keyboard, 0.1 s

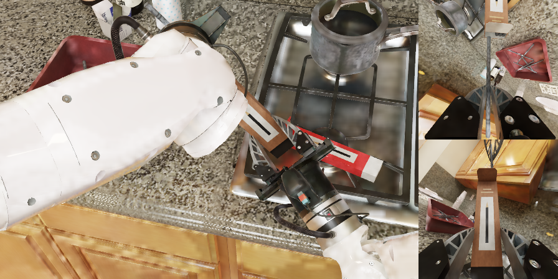R 45 694 545, -51 -26 82, 79 -53 33, 46. L -75 502 565, -10 54 84, -76 51 -42, 6. Camera 839, -6 79 60, 100 7 0

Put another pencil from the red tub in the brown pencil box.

R> x14 L> d6 f8 x6
